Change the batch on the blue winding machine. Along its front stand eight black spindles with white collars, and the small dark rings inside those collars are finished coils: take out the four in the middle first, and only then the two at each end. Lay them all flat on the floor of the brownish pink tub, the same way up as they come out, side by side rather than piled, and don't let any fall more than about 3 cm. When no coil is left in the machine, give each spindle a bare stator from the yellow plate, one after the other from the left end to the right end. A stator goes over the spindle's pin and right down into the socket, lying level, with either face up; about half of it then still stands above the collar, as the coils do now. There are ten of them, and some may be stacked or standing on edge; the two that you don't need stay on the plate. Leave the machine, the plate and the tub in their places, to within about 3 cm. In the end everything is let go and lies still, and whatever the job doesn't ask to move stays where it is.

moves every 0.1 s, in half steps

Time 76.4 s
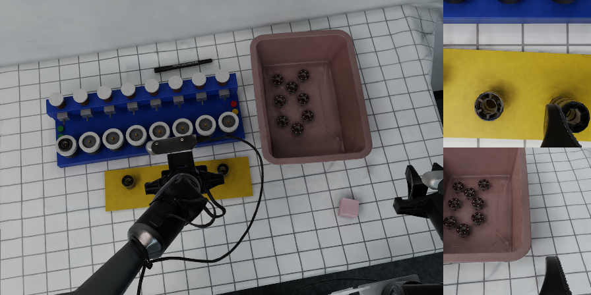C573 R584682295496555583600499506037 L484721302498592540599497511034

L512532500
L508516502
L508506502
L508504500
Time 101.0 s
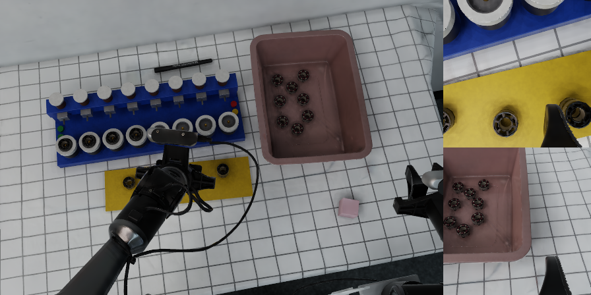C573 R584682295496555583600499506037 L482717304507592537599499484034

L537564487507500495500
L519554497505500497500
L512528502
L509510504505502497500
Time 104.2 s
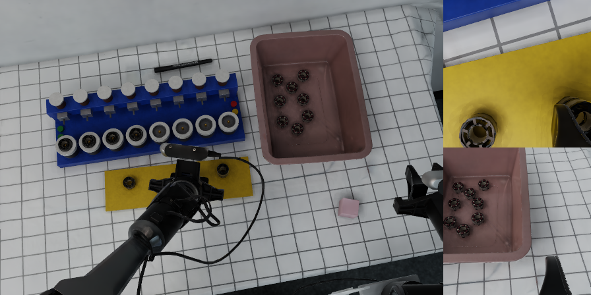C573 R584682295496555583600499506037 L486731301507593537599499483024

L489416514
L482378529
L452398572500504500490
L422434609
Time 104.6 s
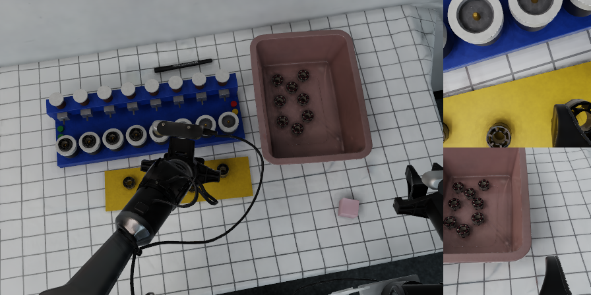C573 R584682295496555583600499506037 L484716307508592538599499483024

L410474621498506502490
L410498617498506502490
L441518576
L465530542
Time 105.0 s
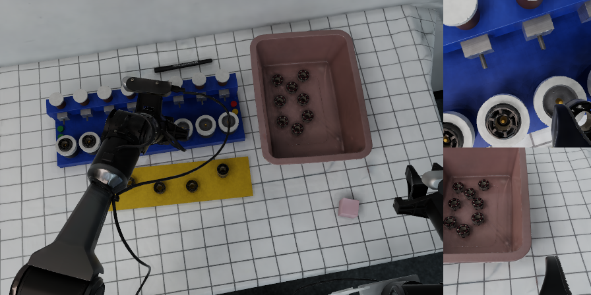C573 R584682295496555583600499506037 L469716327508593537598500481024

L487522514
L497506507
L498494508
L499492506
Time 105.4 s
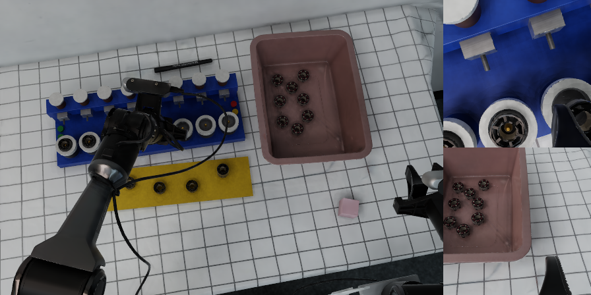C573 R584682295496555583600499506037 L469719328508593535598499480024

L499492506
L499492506
L499492504
L499494504
L498494502
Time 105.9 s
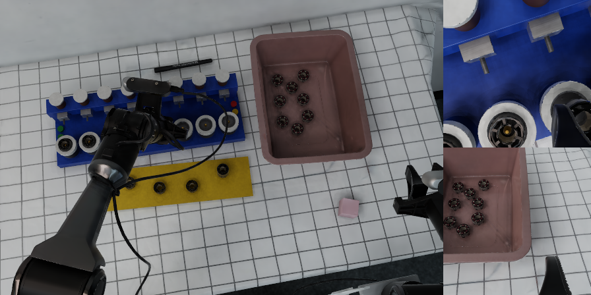C573 R584682295496555583600499506037 L469718328508593536598499480024

L498494502
L498496502
L500496502
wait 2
L500506500498500500490
L500514498496500501490
L500520498494500501490
L499526496493500503490
L499528496491500502490
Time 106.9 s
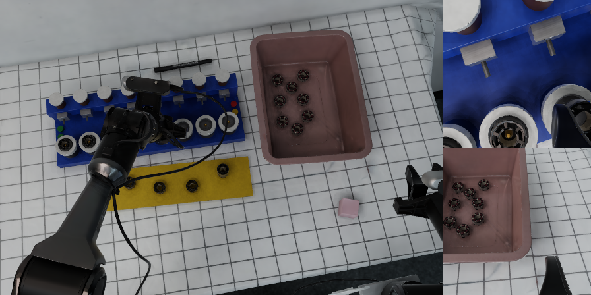C573 R584682295496555583600499506037 L469719329508593536598499480024

L499526496491500502490
L498522498493500503490
L499518496494500501490
L499516494494500501490
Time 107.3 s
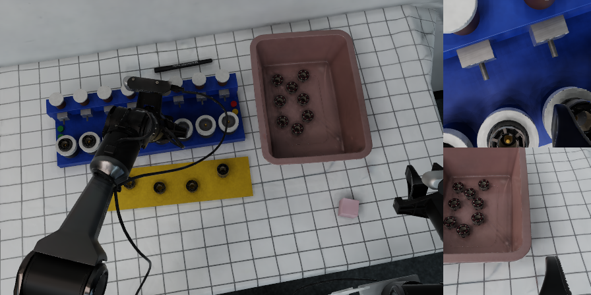C573 R584682295496555583600499506037 L469721329508593535598499480024

L499516494494500501490
L499514494494500501490
L499514494
L497512493
L497510493
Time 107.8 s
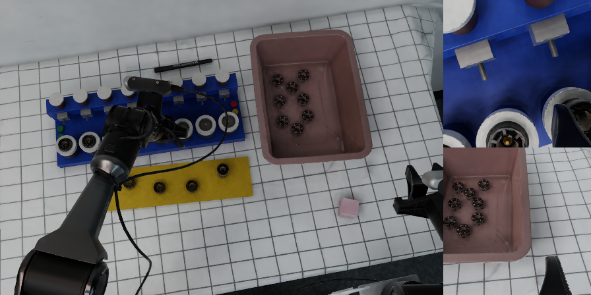C573 R584682295496555583600499506037 L469721329508594534598498480024

L499510494
L499508496
L499508496
L499508496
L499508496
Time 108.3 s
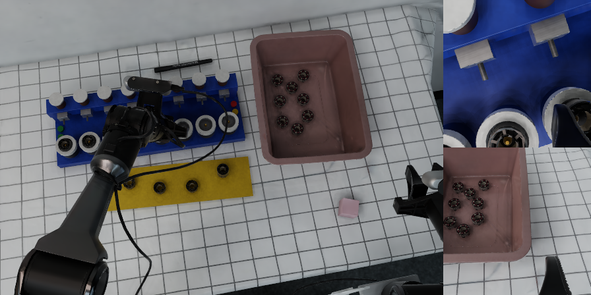C573 R584682295496555583600499506037 L469721329508594534598498480024

L499508496
L499506496
L498506498
L498506498
L498506498
L498506498
L498504498
L498504498
L498504498
L498504498
hold
L498504498
L500504498
L500504498
L497498495502500500490
L493490493
L494490491
L495490495
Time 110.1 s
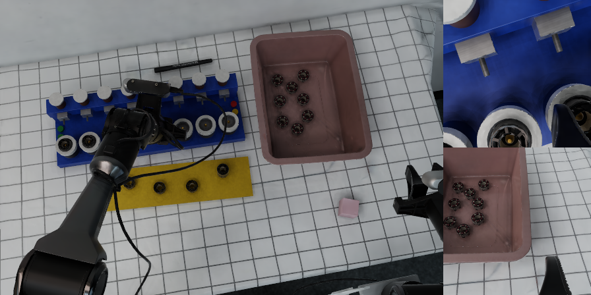C573 R584682295496555583600499506037 L469722328508594534598498480024

L498484498
L498486498
L498490498
L498494498500500502490
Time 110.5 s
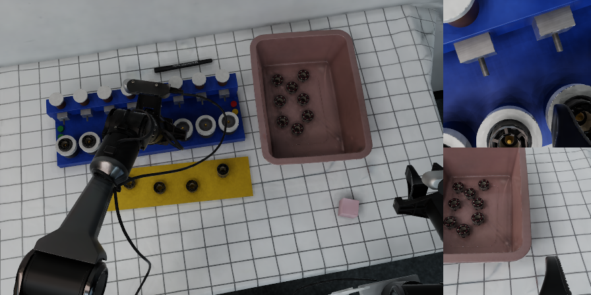C573 R584682295496555583600499506037 L469723328508594534598498480024

L498494498
L498496500
L498494500
L500492498
L500492498
L498492500
L498494498
L500492498
L500494498
L500494498
L500494498
L498494500
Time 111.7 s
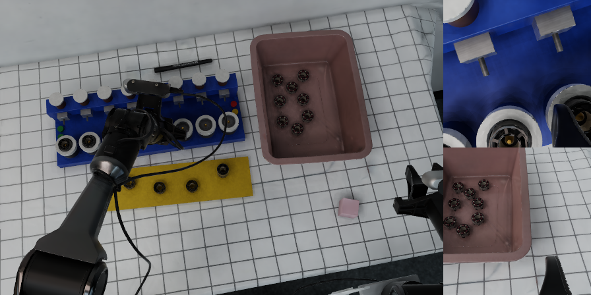C573 R584682295496555583600499506037 L469723328508594534598498480024

L498496500
L498496500
L500496500
L500496498
L500496500
L498496500
L498496500
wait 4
L500496498500500500514
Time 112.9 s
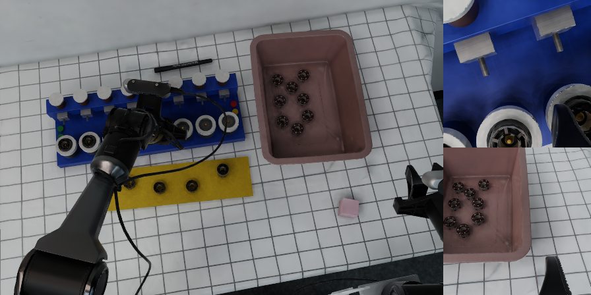C573 R584682296496555583600499506037 L469723328508594533598499480026

L500496498500500500510
L499484496500500500505
L504464509511500496500
L504450503511500496500
